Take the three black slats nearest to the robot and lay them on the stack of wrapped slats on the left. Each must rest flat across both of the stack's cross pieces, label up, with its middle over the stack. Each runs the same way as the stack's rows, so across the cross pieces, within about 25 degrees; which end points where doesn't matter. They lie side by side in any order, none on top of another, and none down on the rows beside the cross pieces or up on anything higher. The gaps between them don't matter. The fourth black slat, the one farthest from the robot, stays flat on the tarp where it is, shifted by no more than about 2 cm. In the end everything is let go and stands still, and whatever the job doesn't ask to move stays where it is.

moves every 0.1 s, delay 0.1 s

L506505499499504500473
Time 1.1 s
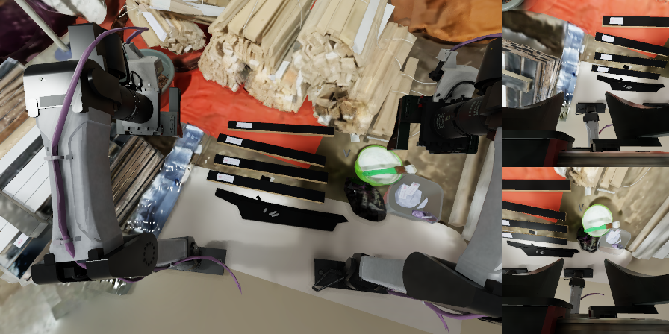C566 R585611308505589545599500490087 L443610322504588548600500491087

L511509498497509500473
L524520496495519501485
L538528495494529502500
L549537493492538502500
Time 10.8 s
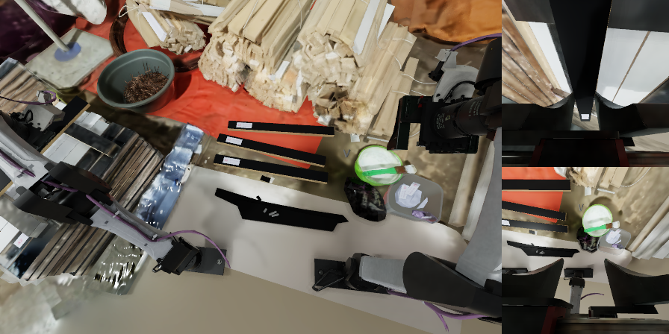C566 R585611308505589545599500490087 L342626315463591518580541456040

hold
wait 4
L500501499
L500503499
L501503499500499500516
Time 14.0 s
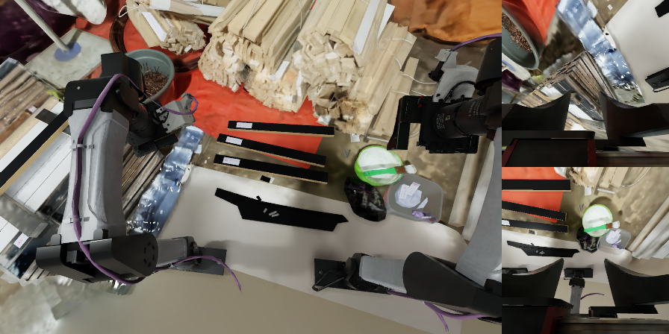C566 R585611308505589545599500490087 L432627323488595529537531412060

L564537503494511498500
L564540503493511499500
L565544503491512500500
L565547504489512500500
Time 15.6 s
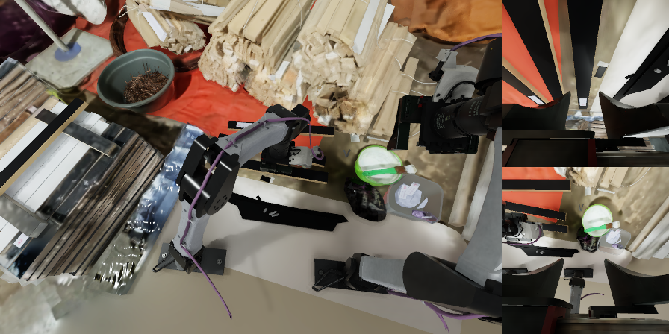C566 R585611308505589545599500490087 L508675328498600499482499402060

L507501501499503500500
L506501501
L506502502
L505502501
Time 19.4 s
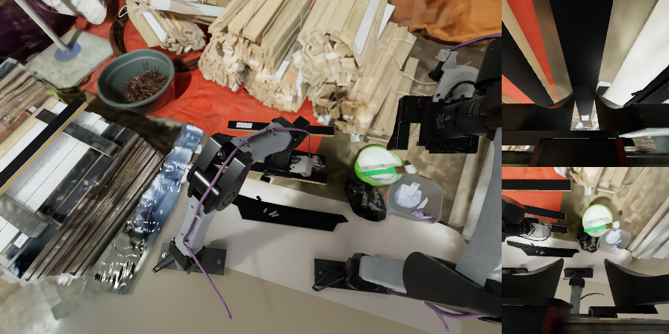C566 R585611308505589545599500490087 L507687325496600494479493403040

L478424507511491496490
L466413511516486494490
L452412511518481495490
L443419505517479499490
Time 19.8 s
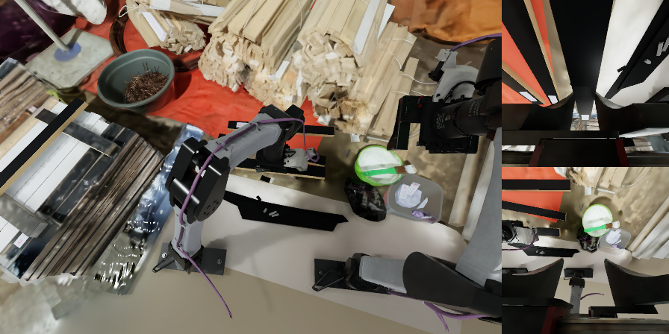C566 R585611308505589545599500490087 L498663324500600501488501401018

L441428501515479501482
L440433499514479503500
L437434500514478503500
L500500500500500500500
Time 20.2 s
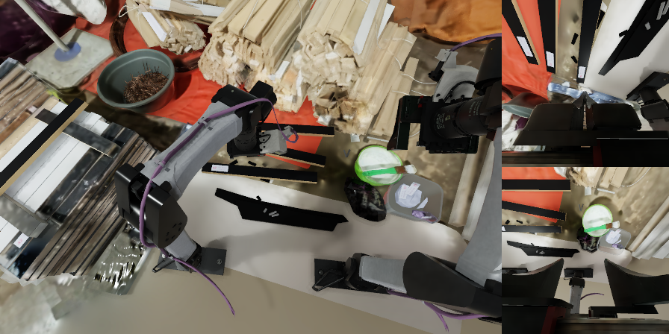C566 R585611308505589545599500490087 L478643321497600509509510401000

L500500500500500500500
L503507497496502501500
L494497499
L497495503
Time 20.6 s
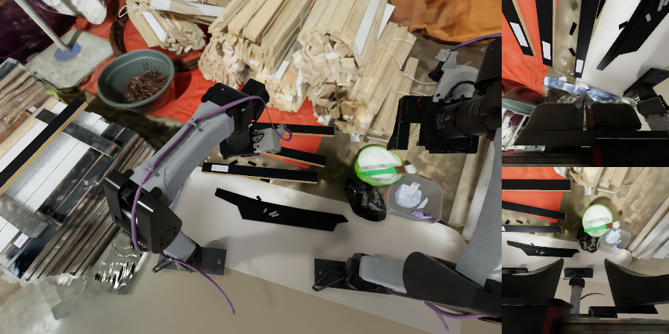C566 R585611308505589545599500490087 L479644320498600508509508401000

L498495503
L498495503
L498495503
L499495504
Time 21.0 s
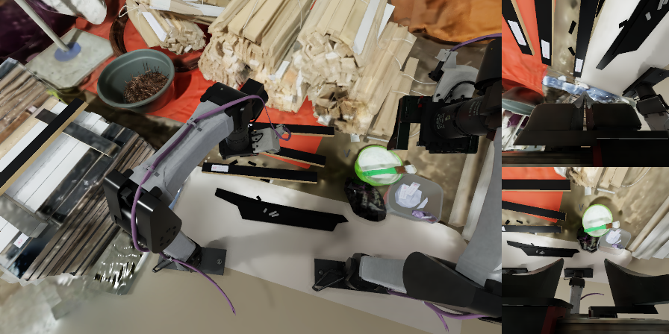C566 R585611308505589545599500490087 L478644320497600508509508401000

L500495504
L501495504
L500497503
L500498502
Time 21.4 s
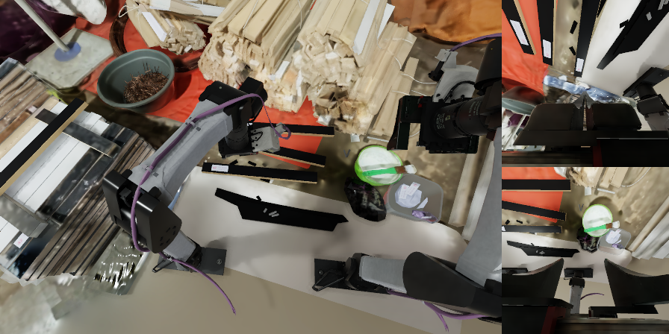C566 R585611308505589545599500490087 L478643321498600509509509401000

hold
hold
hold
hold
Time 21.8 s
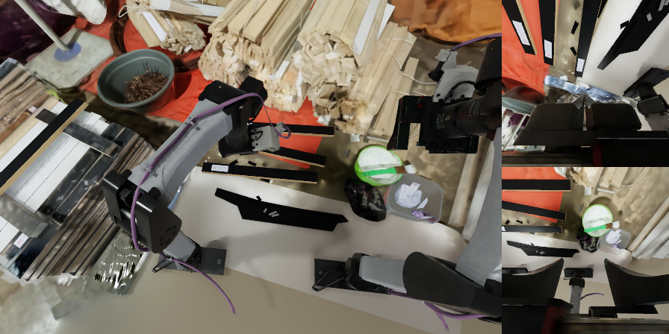C566 R585611308505589545599500490087 L478643321498600509509509401000

hold
L505506501500501501540
L510511501499503500540
L523527502497507500540
L535543504494511500522
L542561500490514502514
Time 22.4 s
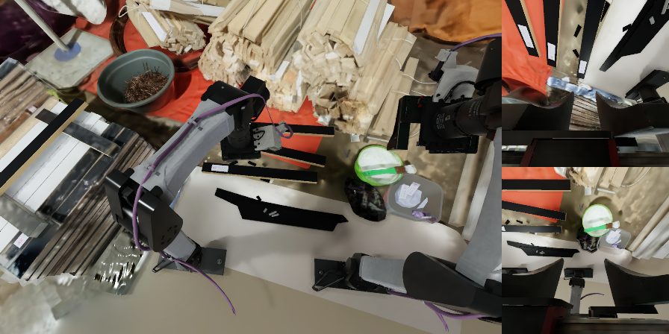C566 R585611308505589545599500490087 L483646324499599511505511401056

L541571496488515502500
L534567493489513502500
L528559491490511501500
L519544490492508501500
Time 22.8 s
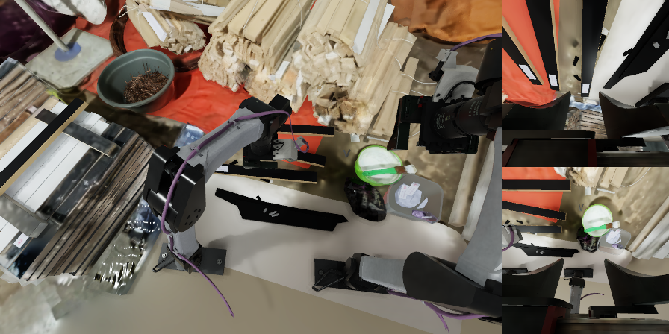C566 R585611308505589545599500490087 L495665326498600505492504400059

L513534490493506500500
L507523489494504500500
L505518489495503500500
L503516489495503500500
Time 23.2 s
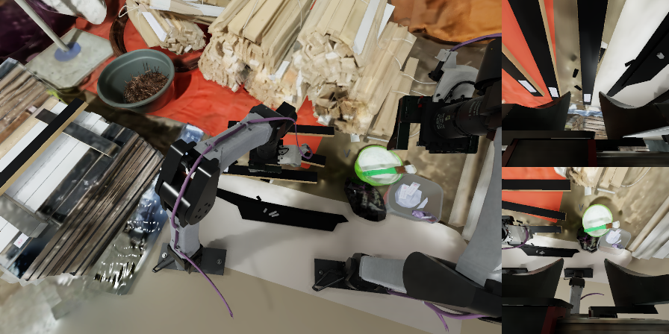C566 R585611308505589545599500490087 L497670326498600503488503401059

L503516489495502501500
L503515488495502501500
L503515488495502501500
L503513490496501500500
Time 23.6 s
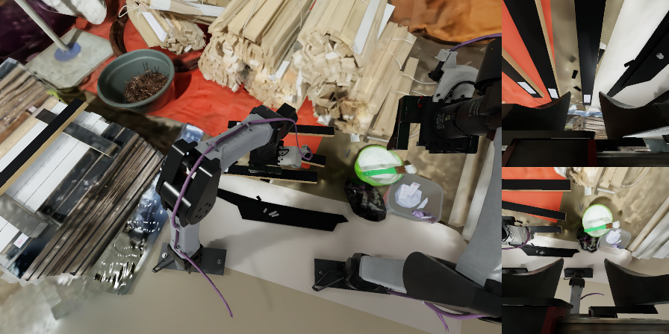C566 R585611308505589545599500490087 L498672325498600501487501401059

L502508494
L501503498
hold
hold
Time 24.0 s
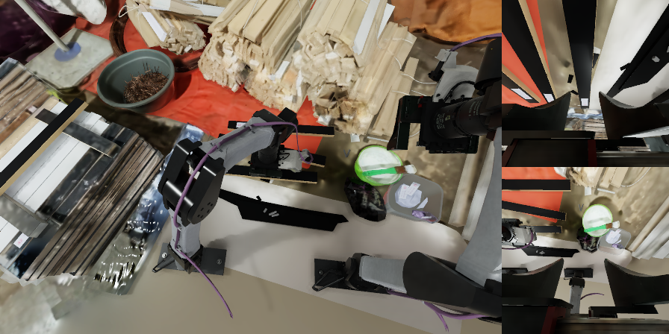C566 R585611308505589545599500490087 L498674323498600499486499401059

hold
L499511500
L499522499499499499500
L497529497
L496531496
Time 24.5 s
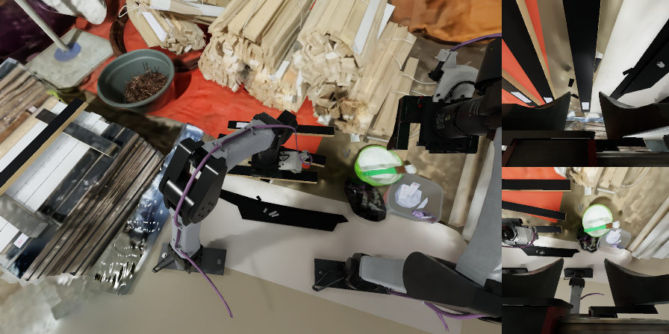C566 R585611308505589545599500490087 L499679324499600499486499401059

L498524501
L500518504
L501509505
L500503504
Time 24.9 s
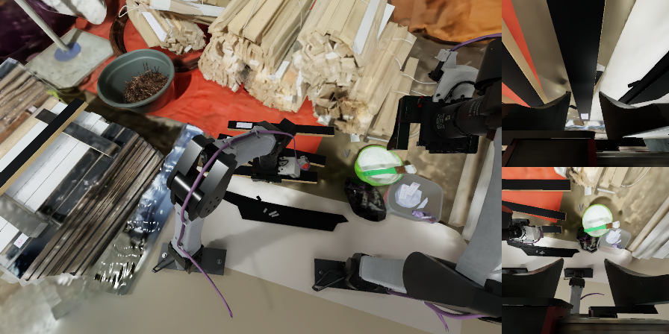C566 R585611308505589545599500490087 L499687323498600497486497401059

L500499504
L500499504
L500499504
L501499503
L501499503
L501499503
L501499503
L501499503
L501499502
L500499502
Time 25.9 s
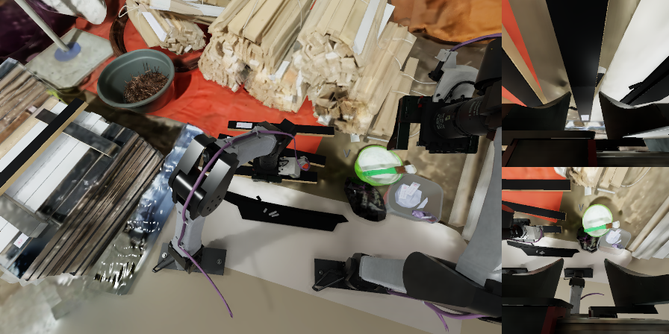C566 R585611308505589545599500490087 L499687324499600498486497401059

hold
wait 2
L500499501500500500460
L500499500500500500460
L500499500501500500460
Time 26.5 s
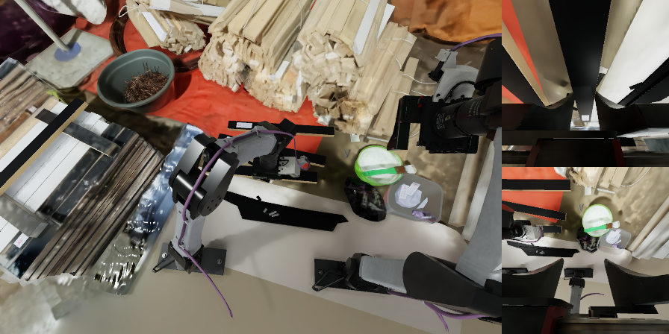C566 R585611308505589545599500490087 L499687324499600498486497401040

L500499500501500500460
L500499500500500500460
L500499500500500500460
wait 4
L500491500
L500484500
L497465501502498500490
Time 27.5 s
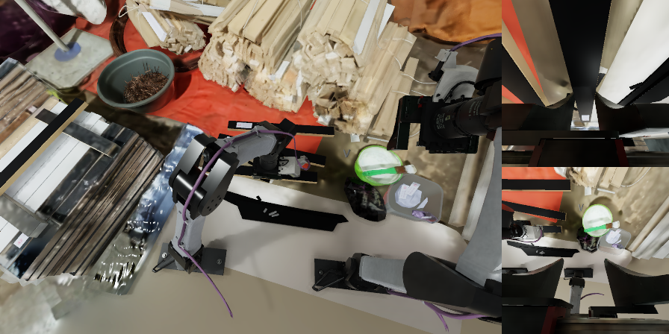C566 R585611308505589545599500490087 L499686324498600497486497401040

L492449501504497499490
L479431501508492498490
L467418504513487496490
L458413504517483497490
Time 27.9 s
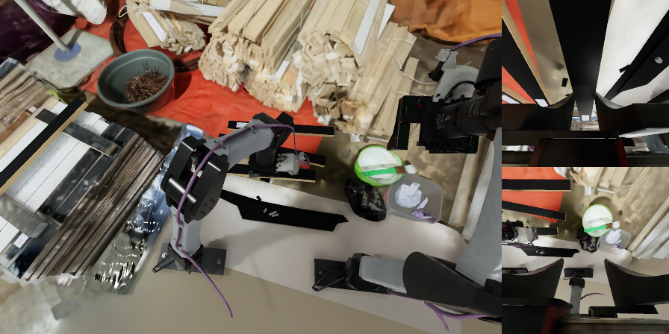C566 R585611308505589545599500490087 L493672322498600496492496400040

L453416503517481499490
L450421500516481501490
L448424499516481502490
L444427498516480503490
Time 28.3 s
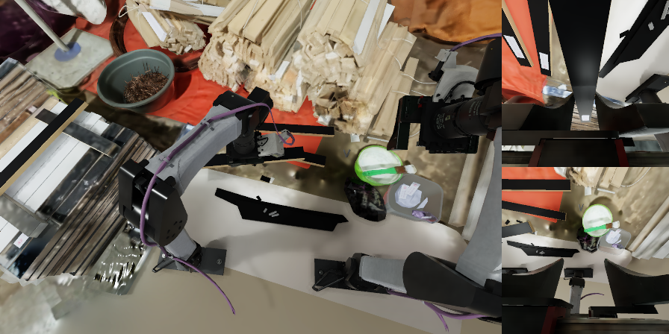C566 R585611308505589545599500490087 L478647321498600508511508401040

L441428497516480503490
L434435495515479504490
L429441493514479505490
L424450491512480505490
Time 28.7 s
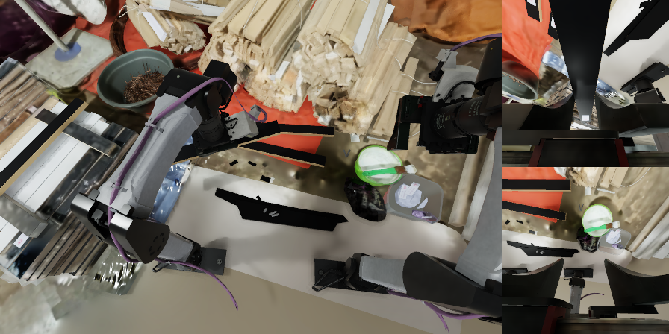C566 R585611308505589545599500490087 L458628321493598518533519407040

L421456490511481506490
L418466488509483507490
L417472486507485507490
L417481483505486507490
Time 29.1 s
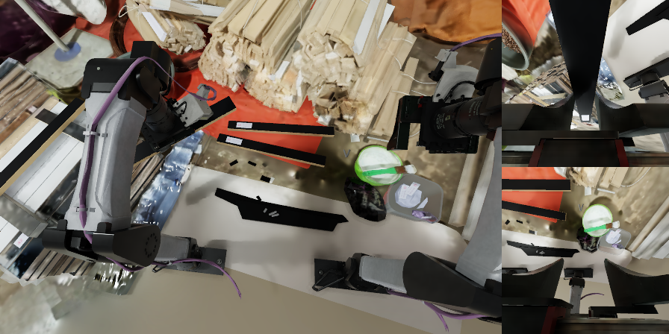C566 R585611308505589545599500490087 L431619319485596523555527421040

L418486483504488506490
L420490485504489505490
L421492488503490505490
L422497491502490504490
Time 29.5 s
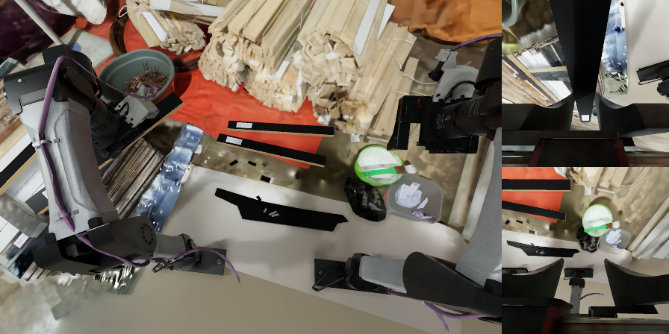C566 R585611308505589545599500490087 L402616312476595522570533436040

L422501492501490503490
L423501492501490503490
L423499492501489503490
L428499493501490503490
